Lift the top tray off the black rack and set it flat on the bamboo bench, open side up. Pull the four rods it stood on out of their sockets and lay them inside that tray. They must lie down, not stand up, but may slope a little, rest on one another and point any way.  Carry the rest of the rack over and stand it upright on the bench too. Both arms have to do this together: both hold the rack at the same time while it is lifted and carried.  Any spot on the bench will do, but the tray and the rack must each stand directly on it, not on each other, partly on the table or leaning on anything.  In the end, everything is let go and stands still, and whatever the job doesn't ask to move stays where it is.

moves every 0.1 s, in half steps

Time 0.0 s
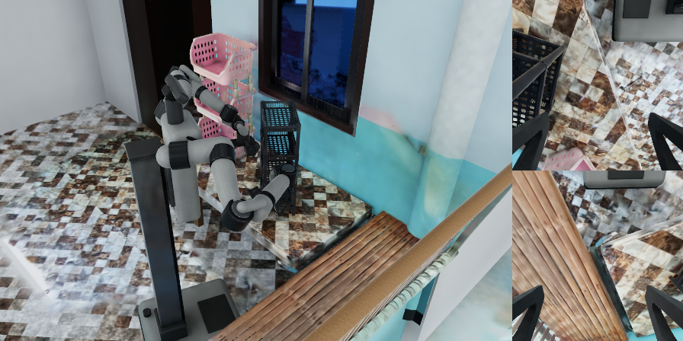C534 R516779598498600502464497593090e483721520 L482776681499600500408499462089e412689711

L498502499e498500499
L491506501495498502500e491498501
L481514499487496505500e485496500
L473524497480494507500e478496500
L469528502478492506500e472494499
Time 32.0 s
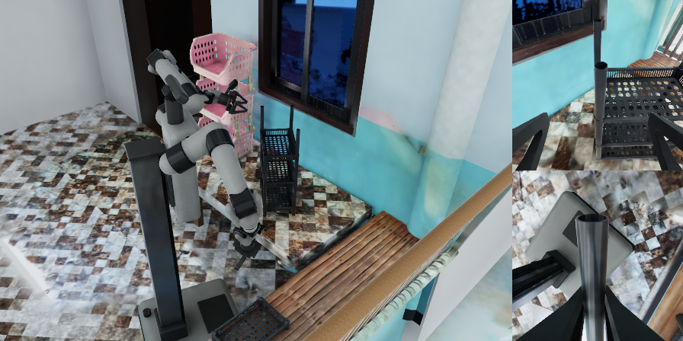C534 R486836580492596528585521452016e486715528 L485744752594534503504500400089e395668705

R493514248454528502490e475432461
R479482267460534503490e472428469
R464472215451536504490e462420465
R469464256457530500490e466434473
R483470378479518498490e479462487
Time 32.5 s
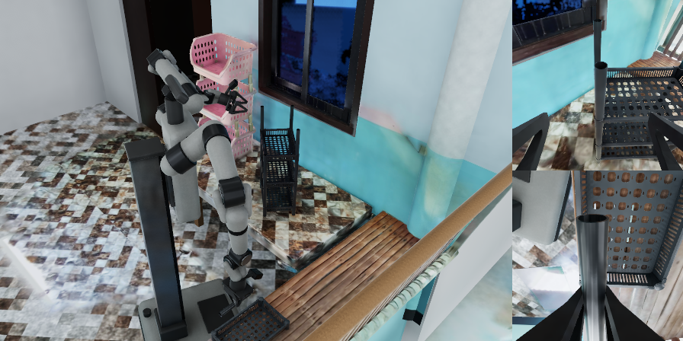C534 R479832523492600495569501427016e479699520 L485744752594534503504500400089e395668705

R498488467494506498490e493488495
R501496492
R498500495
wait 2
R506508496e504508502
R516534493500498500490e513532510
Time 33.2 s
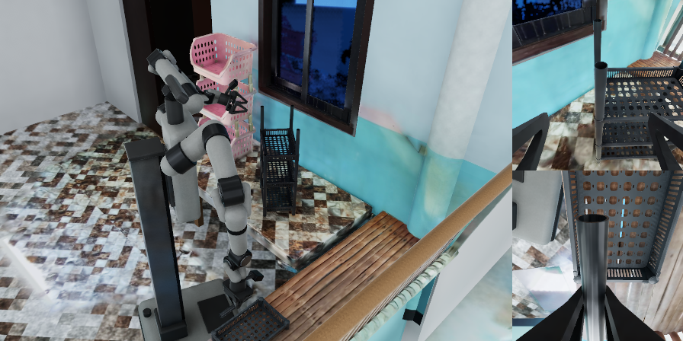C534 R480832520494600493568499427016e479700520 L485744752594534503504500400089e395668705

R525566491497496501490e523564518
R527594507e527592529
R519610523e523608538
R507612531e513610542
R494604536505502504490e504600543
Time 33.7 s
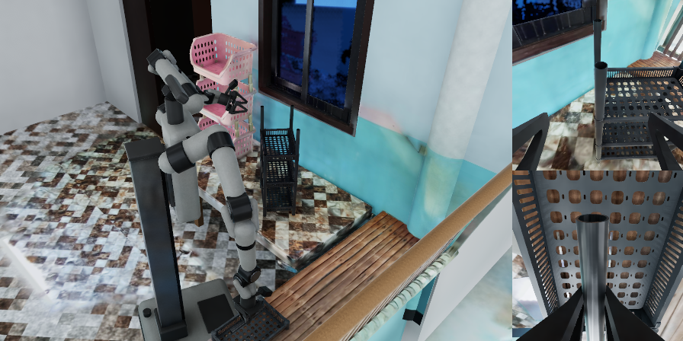C534 R488856522495600492569497427016e484721527 L485744752594534503504500400089e395668705

R486584535505502504490e497582538
R482552523e495552524
R489522511e496522509
R495506502
R499500491
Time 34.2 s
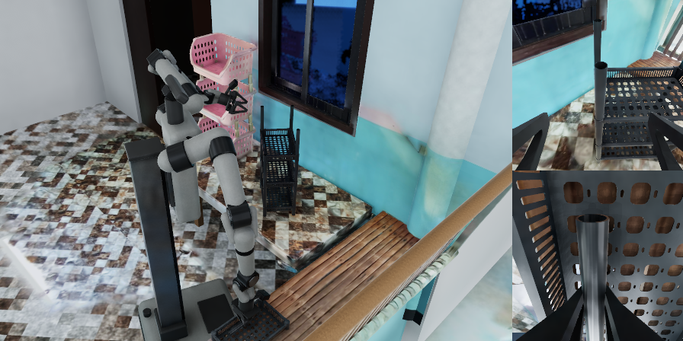C534 R486865527493600494568500427016e483731532 L485744752594534503504500400089e395668705

R500500494
R500500494
R501500492
R500500496
hold
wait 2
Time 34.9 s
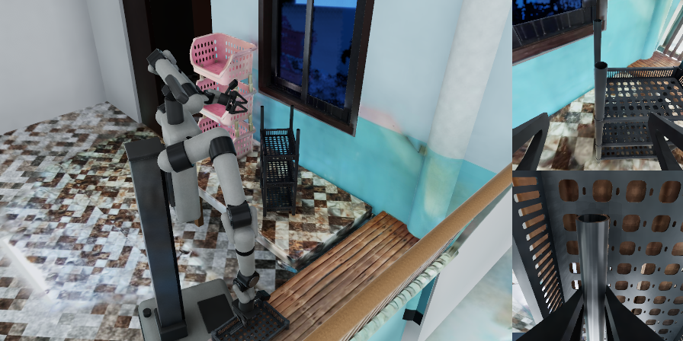C534 R486865527493600494568500427016e483731532 L485744752594534503504500400089e395668705

R500500500500502500527
R500500500500502500527
R500500500500500500522
hold
hold
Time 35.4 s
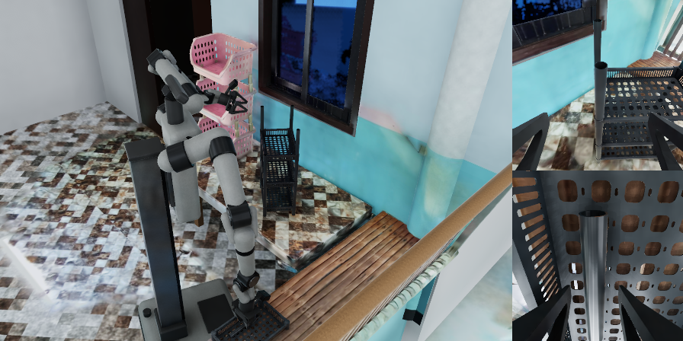C534 R486865526493600494568500427042e483731532 L485744752594534503504500400089e395668705

hold
hold
R498488499
R498476499
R500470500
R504468500
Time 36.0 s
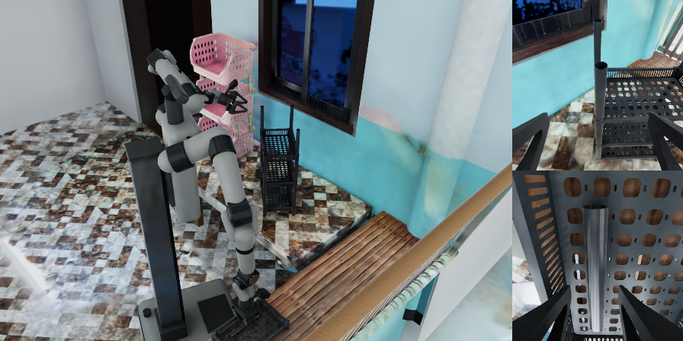C534 R486861527493600495568501427042e484727530 L485744752594534503504500400089e395668705

R501468498
R497468497
R497468497
R501480498
R501480498506498496500
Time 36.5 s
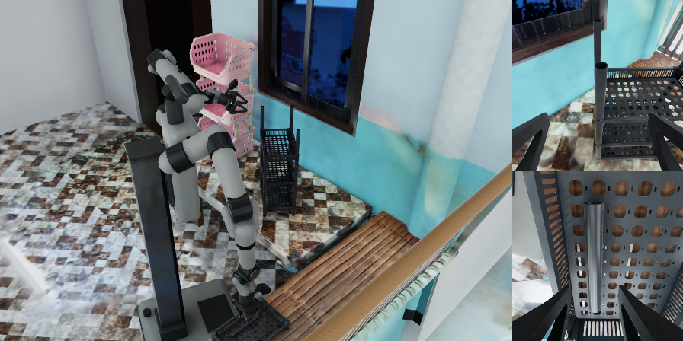C534 R487854527494600496568501427042e484720527 L485744752594534503504500400089e395668705

R497474501511496494500
R494468498514496493500
R499468497515496491500
R498478499509496493500
R496490500
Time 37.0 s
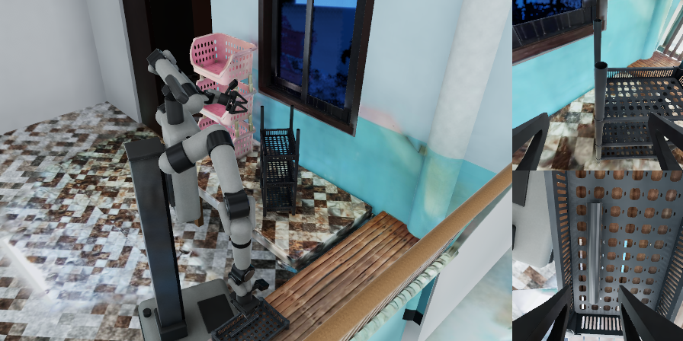C534 R487848525501600504570503428042e482714524 L485744752594534503504500400089e395668705

R497498507
R499498508
R497500507
R497500507
R496500505
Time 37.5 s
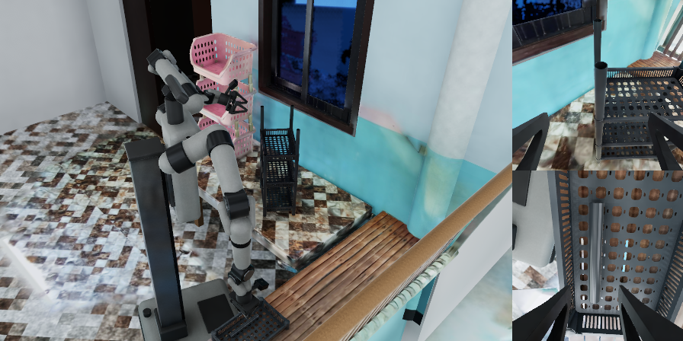C534 R486848526501600505570503429042e482714523 L485744752594534503504500400089e395668705

hold
hold
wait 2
R520502525506498496500e505504504
R571506601522494488500e515512517
R638498706543486474500e531524535
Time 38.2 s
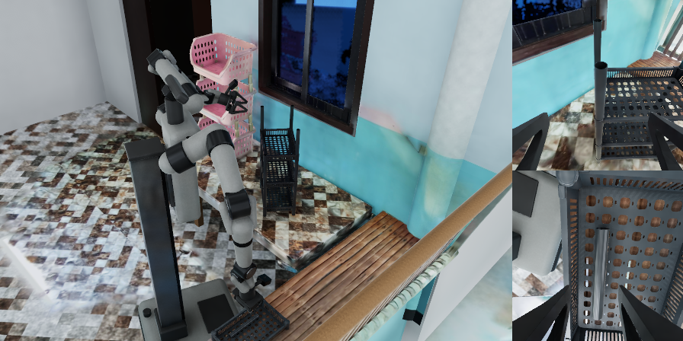C534 R494848537506599514572505431042e484715526 L485744752594534503504500400089e395668705

R696466812565478462500e548532557
R630464720547486474500e533520542
R624428746550482473500e538518550
R636370809565472464500e546518571
R612386747553480470500e537512558
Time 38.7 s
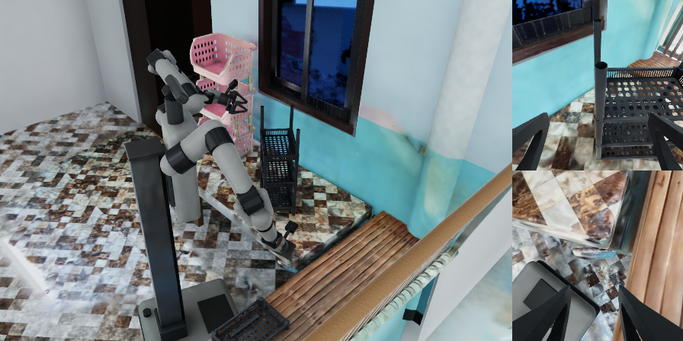C534 R532829607526573563586512451042e494720539 L485744752594534503504500400089e395668705

R594332775561476469500e540504571
R562292781564468466500e540502581
R546338703547478474500e529500562
R521300706552476474500e528490568
R493306679547474476500e525490566
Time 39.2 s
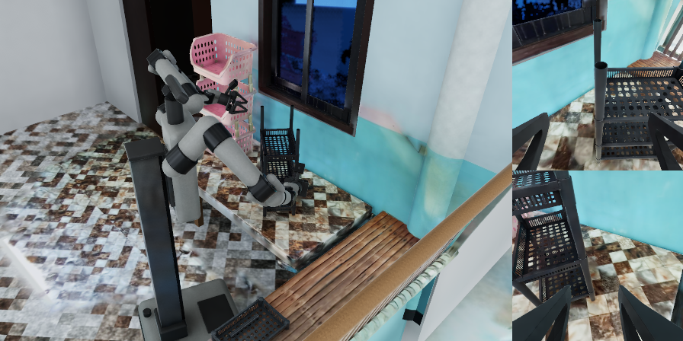C534 R544785663522530593597507475042e502720555 L485744752594534503504500400089e395668705

R491296669547474474500e521488569
R485340619535480482500e515486552
R489444543513492495500e505494519
R500508500
R506514492
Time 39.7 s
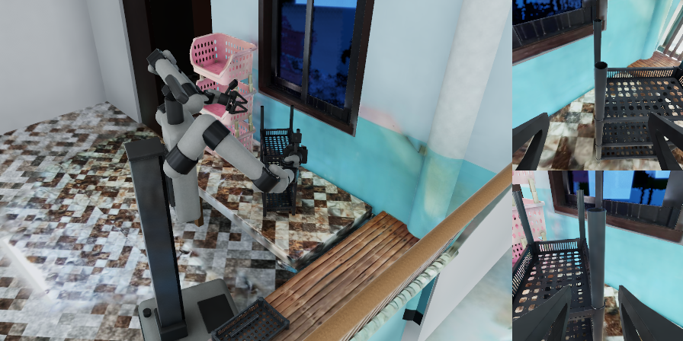C534 R541758684513508599599500487042e505718564 L485744752594534503504500400089e395668705

R504508495
R504506495
R504506495
R504506495
R502506496
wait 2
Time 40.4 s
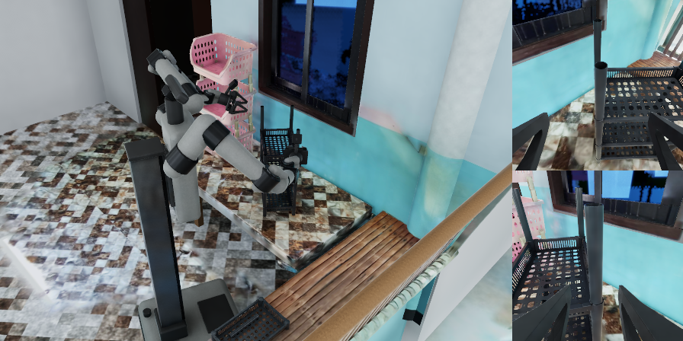C534 R542759683513508599599500487042e505719565 L485744752594534503504500400089e395668705

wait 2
R503502519e501506518
R511508558e501520555
R509508594e497530585
R492494594e496524578
R488490551e497510540
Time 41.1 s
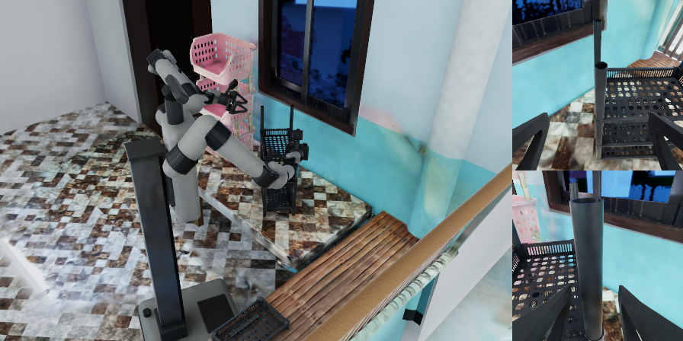C534 R543761697513508599599500487042e504722577 L485744752594534503504500400089e395668705

R496494516
R510500498
R507498499
R504496500
R502496501
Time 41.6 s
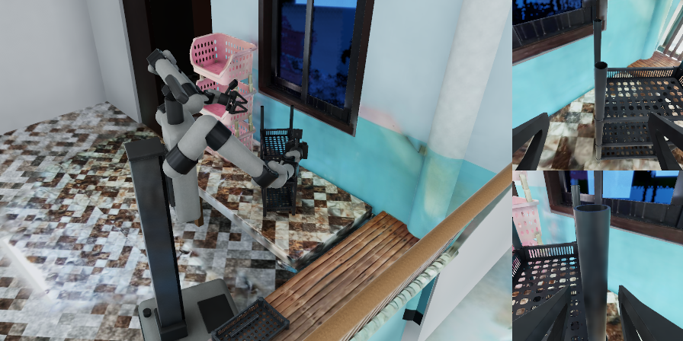C534 R543761698513508599599501487042e504723578 L485744752594534503504500400089e395668705

hold
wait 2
R500500500500500500460
R502500501500500500460
R500498500500500500475
R497500501500500500485
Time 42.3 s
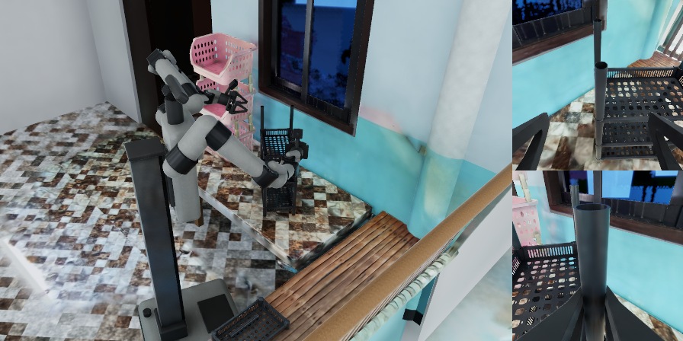C534 R544761698513508599599500487016e504722578 L485744752594534503504500400089e395668705

R500502500500500500486
R499502502500500500485
R497488501
R500476500
R500468500
R500470500
R500476496497502503490
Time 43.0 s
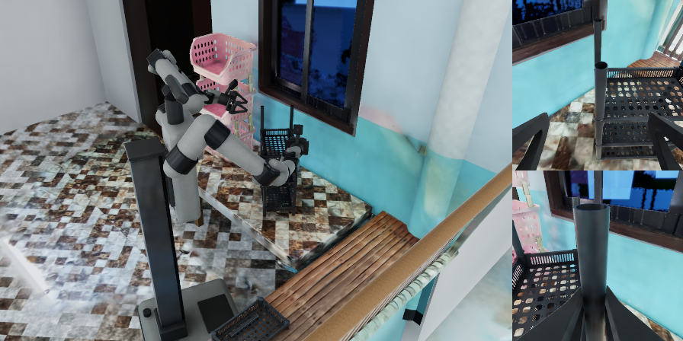C534 R544755698513509599599501487016e505719576 L485744752594534503504500400089e395668705

R498478488492502503490
R499474487492504503490
R502472486492504503490
R499476487491504505490
R500476485490504504490
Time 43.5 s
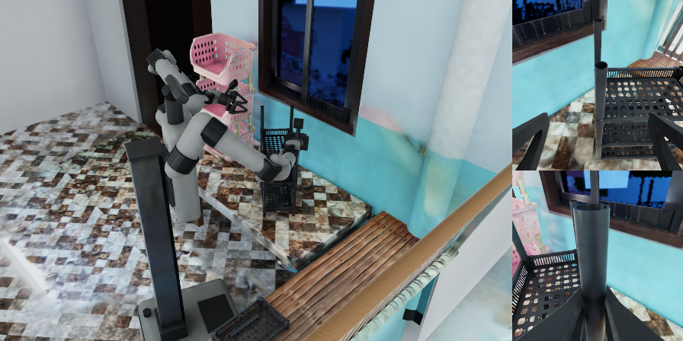C534 R543749695515516598599503484016e507712572 L485744752594534503504500400089e395668705

R499476487490504502490
R499474487492504503490
R498486490
R500498496
R499506497
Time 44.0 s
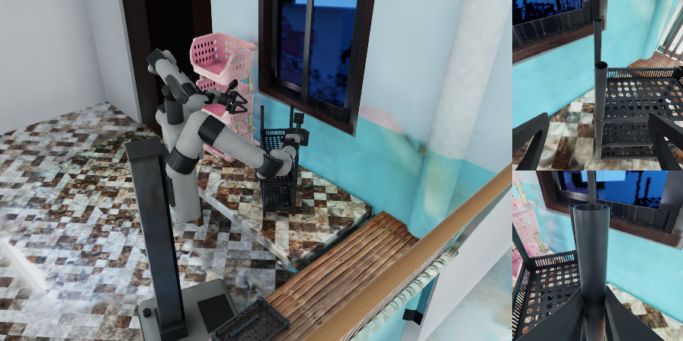C534 R543744693517520597598504482016e507707569 L485744752594534503504500400089e395668705

R498506499
R498506499
R499506497
R498504499
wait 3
R502524484495500502490e499500493
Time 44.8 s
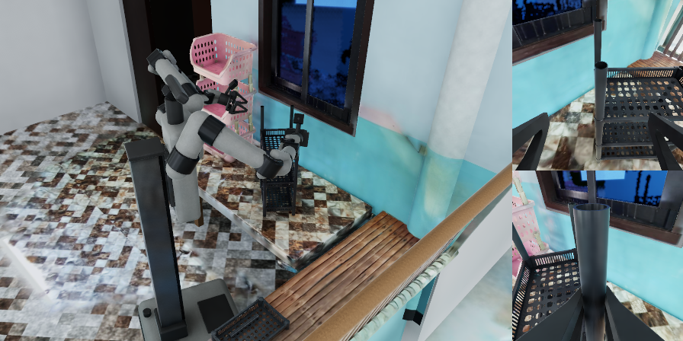C534 R543745692517521596598504482016e507707568 L485744752594534503504500400089e395668705

R513586438480506507490e496502472
R521670366460516514490e490504446
R518738284443524522490e481506421
R511658347462516514490e486504445
R497660304456520517490e480500438
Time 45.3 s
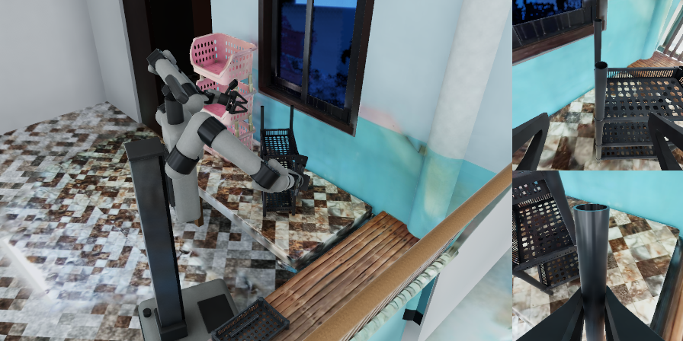C534 R545788656523556580594508467016e503708554 L485744752594534503504500400089e395668705

R459692217440526525490e467490417
R460656267452520521490e473494435
R437646219446526525490e464490429
R386620178440530529490e454476423
R401588252455520525490e463482442
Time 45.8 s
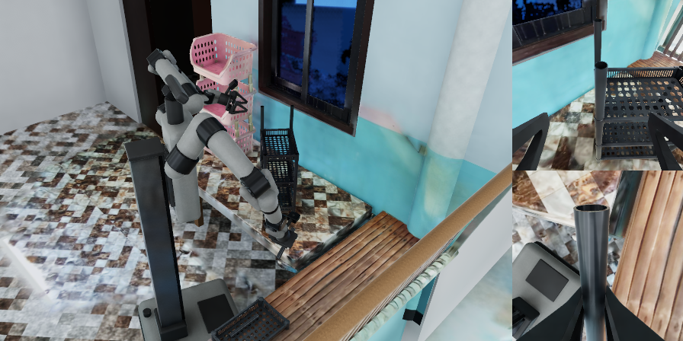C534 R523827584516591537583508445016e495704538 L485744752594534503504500400089e395668705

R373566227452524528490e455480440
R350526235452526528490e452470443
R377516304465518522490e465478460
R372500313465518522490e463480463
R398484359472516516490e470478473
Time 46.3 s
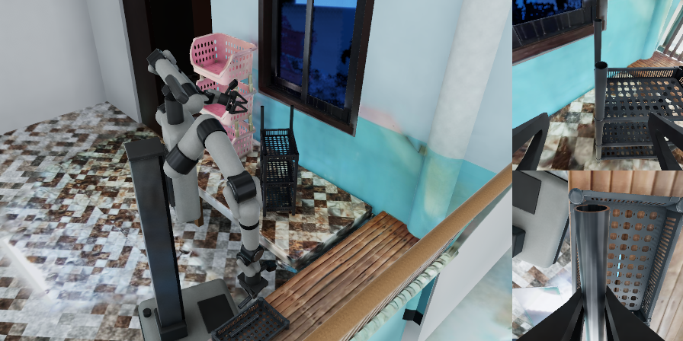C534 R491833531499600502571502430016e486700527 L485744752594534503504500400089e395668705

R398484380476512516490e474482479
R445490434488506508490e486490488
R501498492
R521502511
R516502509
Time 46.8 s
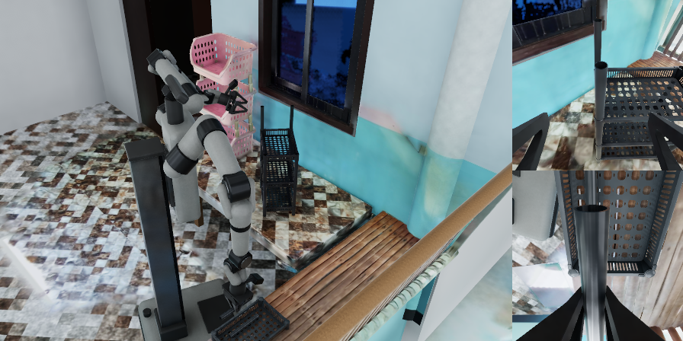C534 R479831517492599493567500426016e482697524 L485744752594534503504500400089e395668705

R512502507
R510500506
R506500502
R504500502
hold
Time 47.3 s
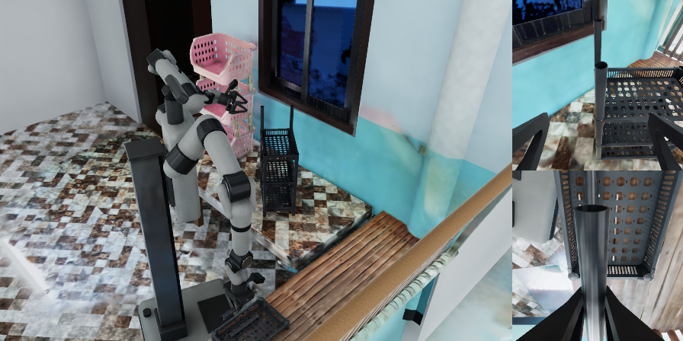C534 R480831518493600494568500426016e483698524 L485744752594534503504500400089e395668705

hold
R505508498e503508503
R519528491497498501490e513528510
R534554486497496501490e522554520
R532578491e525578530
R527594498500496504490e522594535
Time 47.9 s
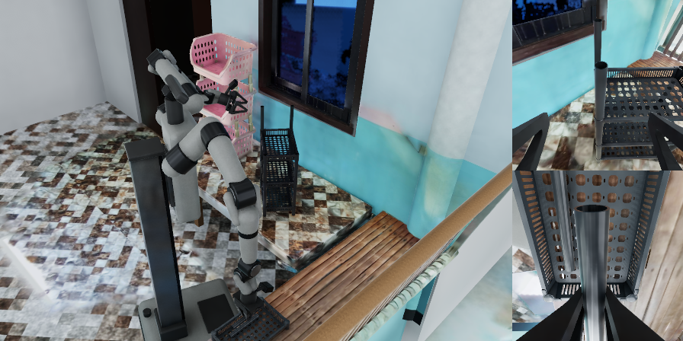C534 R490843514495600491569497428016e486709528 L485744752594534503504500400089e395668705

R520602510e514604540
R507600520503500503490e504602543
R491590522505504504490e495590539
R483570521503504503490e489572532
R483544515e492544520
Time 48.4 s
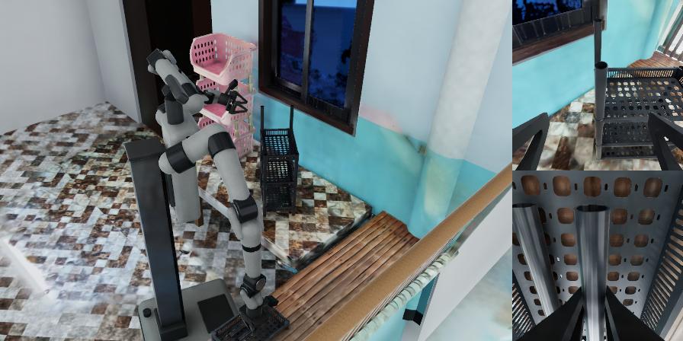C534 R494863518494600493568499427016e487730537 L485744752594534503504500400089e395668705

R486520507e494520508
R494504500
R497500497
R497500497
R497500497
R498498495
R499498497
R498500499
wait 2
R498500499500502500533
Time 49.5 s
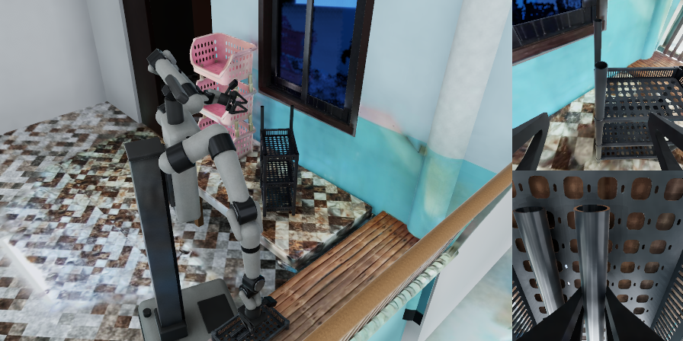C534 R492865519494600494568500427019e487732538 L485744752594534503504500400089e395668705

R500500500500502500533
R499500502502500501527
R500500500502500501507
hold
hold
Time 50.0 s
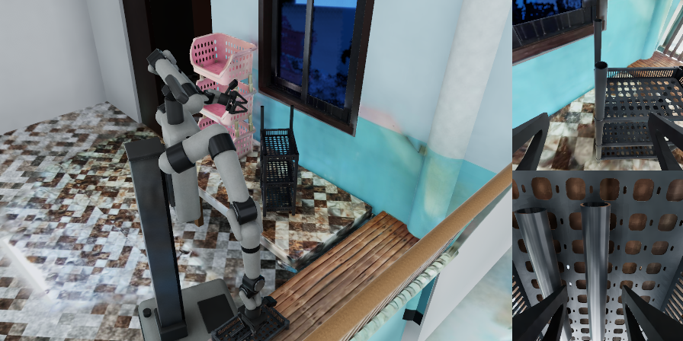C534 R492865520493600495568501427048e487731538 L485744752594534503504500400089e395668705

hold
R500488500
R500476500
R499468497
R500468494
R499468493
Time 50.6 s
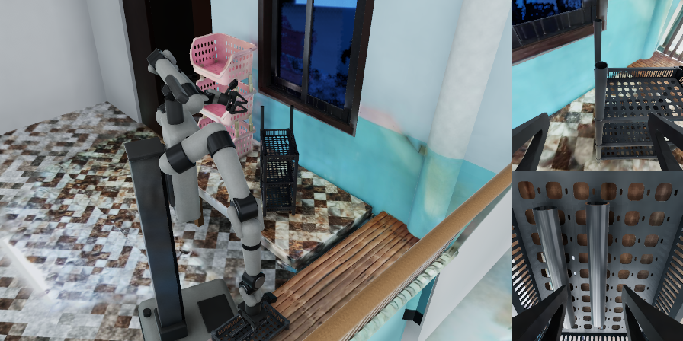C534 R493860520494600496568501427048e488726536 L485744752594534503504500400089e395668705

R498468495
R498466495
R496478494
R496480494503496499500
R495474496509492499500
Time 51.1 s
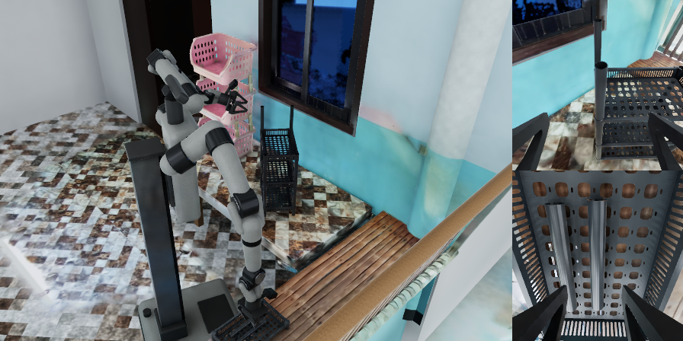C534 R493854520494600498569502428048e488720533 L485744752594534503504500400089e395668705

R495468496513492499500
R500466494514492497500
R496476498510492498500
R492490499
R493498501
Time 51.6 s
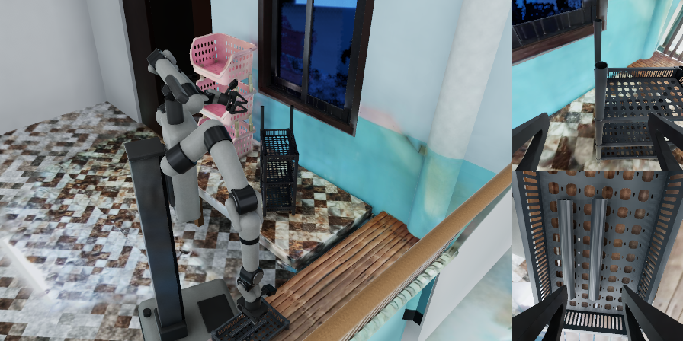C534 R493848519497600505572506431048e487714530 L485744752594534503504500400089e395668705

R494498504
R494500504
R494500504
R496500500
R496500500
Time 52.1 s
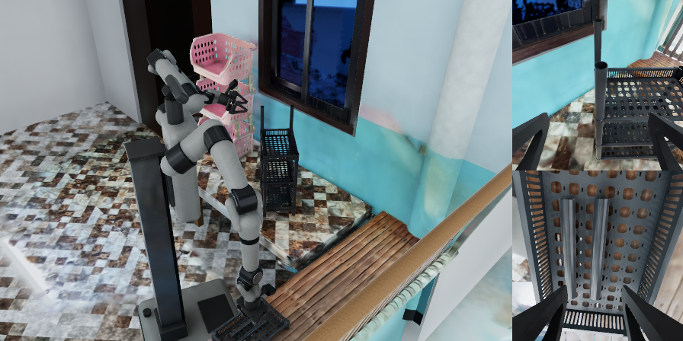C534 R493848519496600505573506432048e487714530 L485744752594534503504500400089e395668705

hold
hold
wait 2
L516506498e502508505
L549522496497502501500e509534521
L584534496e513564536
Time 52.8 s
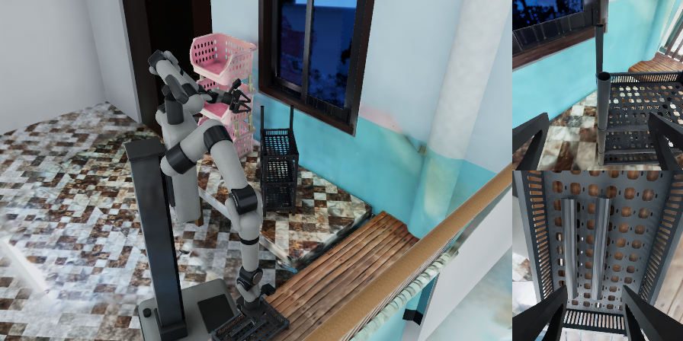C534 R492848519496600505573506432048e487714530 L492744753594534503503501400089e396671707

L596548494e514586540
L581542497e512584533
L551526502498496499500e509558521
L521512502e505524509
L504504502
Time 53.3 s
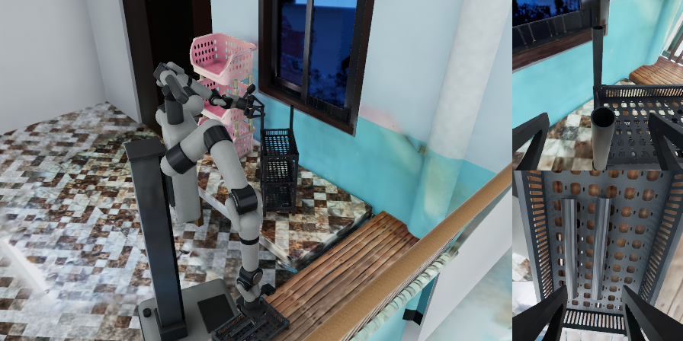C534 R492848519496600505573506432048e487714530 L506750753594533504504500400089e398686713

L497506501
L501504498
hold
hold
hold
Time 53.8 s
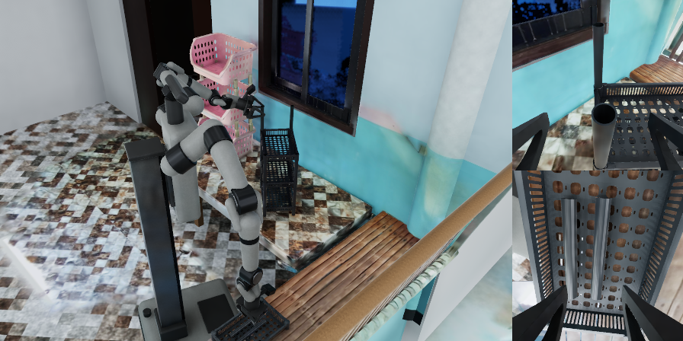C534 R492848519496600505573506432048e487714530 L506750753594534504504500400089e398686713

hold
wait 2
L500500500500500500460
L499500502500500500460
L500500500500500500460
L500500500500500500460
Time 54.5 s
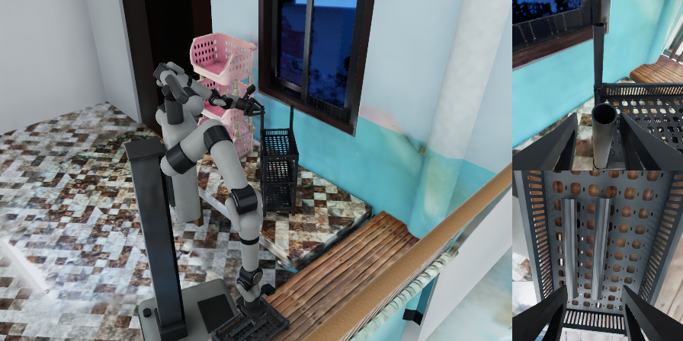C534 R492848519496600505573506432048e487714530 L506750753594534504504500400029e398686713

L500500500500500500463
L500500500500500500480
L500500500500500500485
L498500499500500500485
L500500500500500500485
L500486500
L499470502
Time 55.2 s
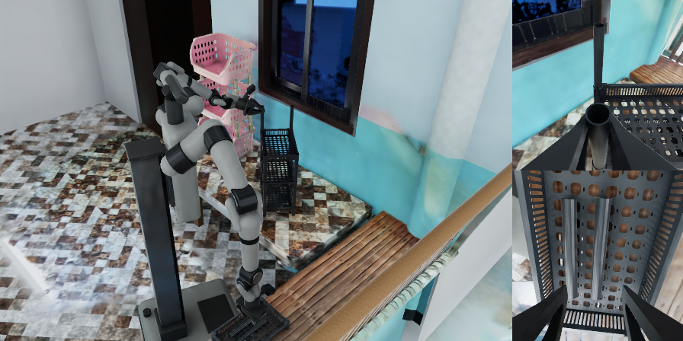C534 R492848519496600505573506432048e487714530 L506750753594534504505499400016e398684713

L498444499
L500420500
L502442501
L500478500
L497506497
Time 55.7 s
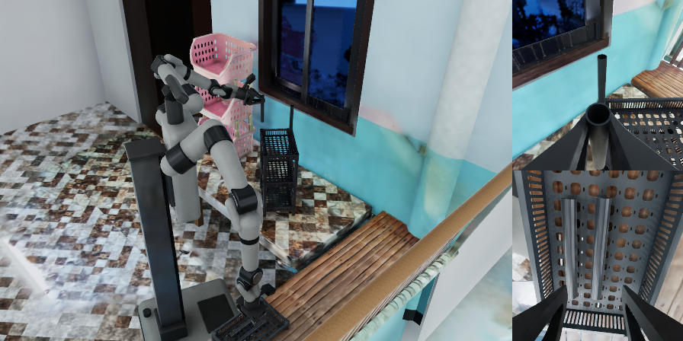C534 R492848519496600505573506432048e487714530 L506737754594533506505501400016e397676710

L498510495
L500504496
L500502496
hold
hold
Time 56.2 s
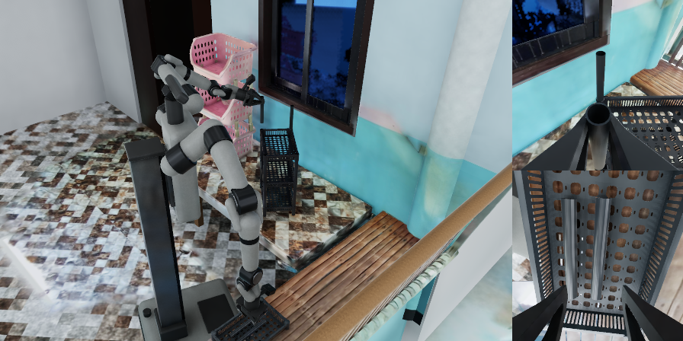C534 R492848519496600505573506432048e487714530 L506738753594534505505500400016e397676710

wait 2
L502502486500506500490e498502499
L508506445500518496490e496506500
L517506390499536491490e492510499
L525490335499552482490e492514499
L522476299499564476490e494516500
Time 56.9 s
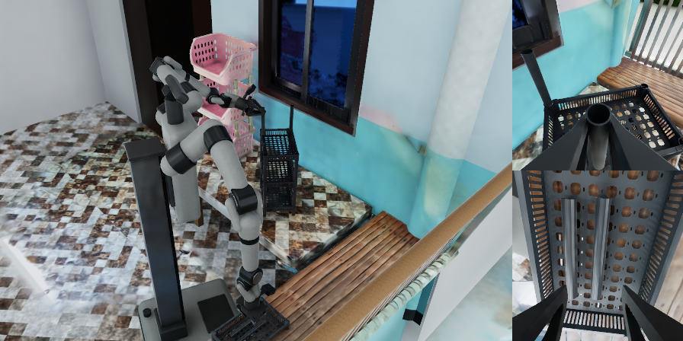C534 R492848519496600505573506432048e487714530 L507742727593529476476498403016e396679710

L511466275498570473490e498516499
L492460274498570473490e501514498
L474460295499566476490e503512497
L470462343500552478490e505508498
L479468405501532483490e505504498
